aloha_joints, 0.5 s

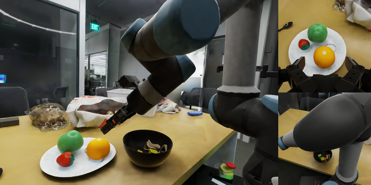R joints -303 -95 -124 168 -65 -152, 418 205 119, 66 24 -71, 34 -94 0, 85. Camera 89 485 281, 62 -77 -11, -77 -63 6
[-5.293, -1.657, -2.173, 2.932, -1.137, -2.653, 1.00]

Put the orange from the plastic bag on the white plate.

[-5.283, -1.641, -2.177, 2.918, -1.130, -2.644, 1.00]
